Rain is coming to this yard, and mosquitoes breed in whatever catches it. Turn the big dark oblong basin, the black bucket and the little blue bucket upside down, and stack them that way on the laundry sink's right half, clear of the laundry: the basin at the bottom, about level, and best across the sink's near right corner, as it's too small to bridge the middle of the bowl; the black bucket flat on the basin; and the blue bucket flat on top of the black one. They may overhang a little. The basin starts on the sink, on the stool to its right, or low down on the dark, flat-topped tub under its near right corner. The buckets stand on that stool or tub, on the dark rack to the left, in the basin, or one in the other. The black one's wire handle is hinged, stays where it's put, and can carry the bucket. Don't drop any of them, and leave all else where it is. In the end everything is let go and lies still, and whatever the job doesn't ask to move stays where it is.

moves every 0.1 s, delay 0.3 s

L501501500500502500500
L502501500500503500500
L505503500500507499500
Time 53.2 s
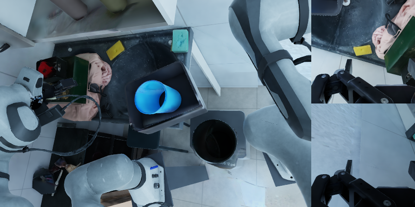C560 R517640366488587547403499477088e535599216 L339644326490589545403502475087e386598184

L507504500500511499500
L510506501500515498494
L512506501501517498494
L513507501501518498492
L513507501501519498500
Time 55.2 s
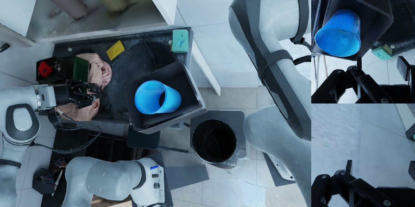C560 R517640366488587547403499477088e535599216 L364660324549582530444503583056e345604185

L512508494504518497500
L513508493504518497495
L513509493504518497500
L512508493504518497500
L512508494505518497500
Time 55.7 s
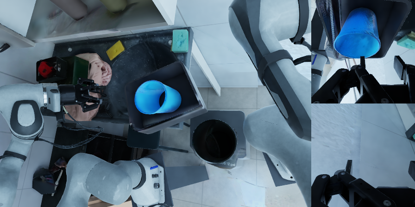C560 R517640366488587547403499477088e535599216 L372664320560578516476498597048e334606190

L512508494505518497500
L512508493505518497500
L511508492505518497500
L510508492505518497500
L511508492505518496500
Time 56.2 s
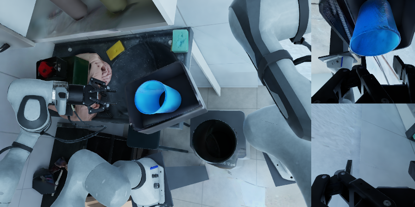C560 R517640366488587547403499477088e535599216 L379669316567574501510489599046e324609197

L510507493504517496500
L506504496502510498500
L504503496502508498500e488508509
L504504494503510498500e489509507
L506505494502510497500
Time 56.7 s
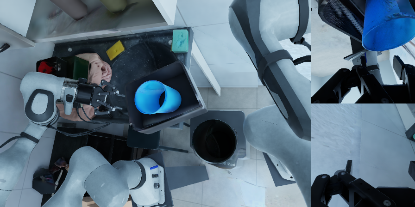C560 R517640366488587547403499477088e535599216 L384673312570570486538481591046e315612204

L504503499502506499500
L502502498502505499500
L502503496502506499500
L504503495501507498500
L504502498501506499500
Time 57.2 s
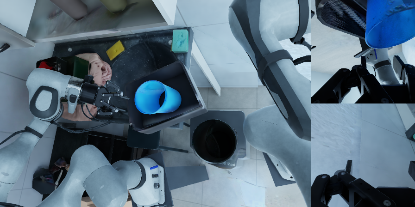C560 R517640366488587547403499477088e535599216 L386675310569569479549476584046e311614209

L502501498501505499500
hold
hold
hold
hold
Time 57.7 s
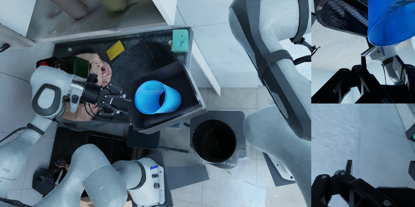C560 R517640366488587547403499477088e535599216 L388676308568568474556473578046e309615212

hold
R499504503499500499500 L500505500
R499508506499500497500 L500509500
R497517514497500494500 L502519500
R495524519496500492500 L504526500
R494528521495499491495 L507526499
R494528521496499491495 L509522498
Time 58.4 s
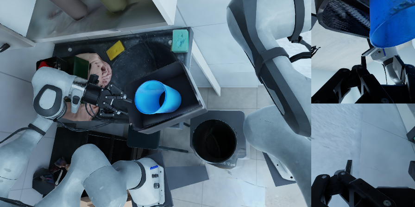C560 R516643368491589546403502476088e534595220 L388679308569568474556473578046e309615212

R494526518496499491500 L508519498
R493528517496498492500 L509517498
R492529515495498493500 L510513498
R492531515495497493500 L511512497
R494519510498498495500 L507508498e497503502
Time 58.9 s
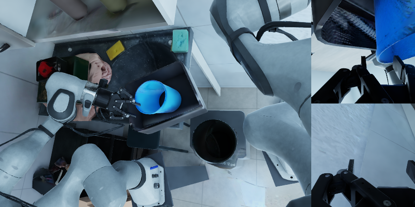C560 R512658378504593537405515472082e529583236 L391690306569568474556473578046e308614214

R494519509498498496494 L505506499e497504501
R493524506496497495494 L505505500
R488535509495496495495 L507507498
R492522509497498497500 L506505499
R494520505498498497500 L503503500
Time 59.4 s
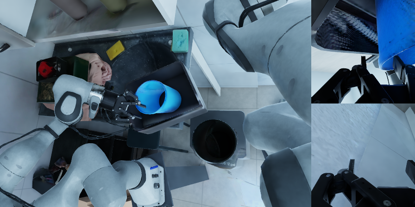C560 R508672382511595530409522466076e525576250 L395694305569568474557473578046e307615216

R491524503497496497500 L501502501
R487536504495496497500 L501502500
R492523506497498498500 L501502500
R492519504498497498495 L501502500
R489524500497496498495 L501502501e498504500
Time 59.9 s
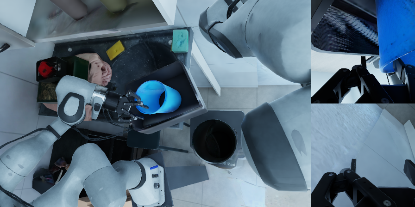C560 R503687385514596524412523458076e521572265 L396695305569568474557473578046e307615216

R486536500495495498500 Le497505499
R491524504497497499500
R491519503498498499500 L500499500500499500460
R489524499497496499500 L499500500500500500460
R483535498496495499500 L500500500500500500460
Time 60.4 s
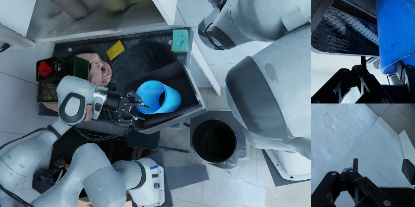C560 R498700386515597519416523451071e518572281 L397696305569568474556473578046e306616217

R490524502498497500500 L500500499500500500466
R490520501498497500500 L500500500500500500476
R487523498497495500500 L500500500500500500486
R482534498496494501500 L500500500500500500490
R488523501497497501500 L500500500500500500490e497507498
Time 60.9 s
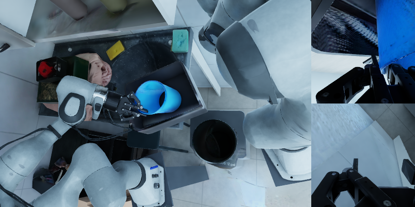C560 R492712385515598515420521444071e516574294 L397696305569568474556473578010e306616216

R489519500498496501493 L500495500500500500490e497508496
R485522498498494502493 L500490500
R480533496496493503495 L500488500
R487523500497496502500 L499491500
R486517501498495502500 L500482500
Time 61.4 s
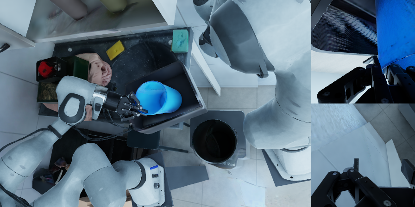C560 R484725383512599511425516435064e514577306 L397694305569568474556473578010e305618215

R480519497498492504500 L500470500
R476528495497492506500 L499464500
R478523499497492507493 L499465499
R478514500498492508493 L501465499
R477510499498492508495 L501463499e497509498
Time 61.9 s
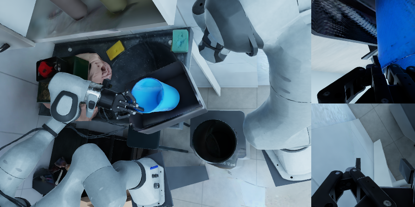C560 R475738382504600506433507426064e512583318 L397683305568568474556473578010e305621213

R478505500499491509500 L500463500e497507500
R478498502500491510500 L500463500
R482494502500492510500 L501468500
R480486501501491511493 L501475500
R477478502502490514493 L501480499
